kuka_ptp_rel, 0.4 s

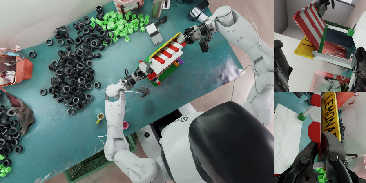R joints -21 -29 22 -72 -105 -38 -71, 456 -206 333, 4 97 -23, 71 14 69, 3. L joints 59 -67 -54 -78 132 0 60, 415 -17 300, 8 -98 18, -23 -19 -95, 100. Camera 296 130 1265, 4 -2 -100, -48 -88 0

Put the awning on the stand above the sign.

R: PTP_REL {A1 -1.62, A2 1.06, A3 0.55, A4 -1.68, A5 0.56, A6 5.72, A7 1.42}
R: GRIP(0.0)
L: GRIP(100.0)
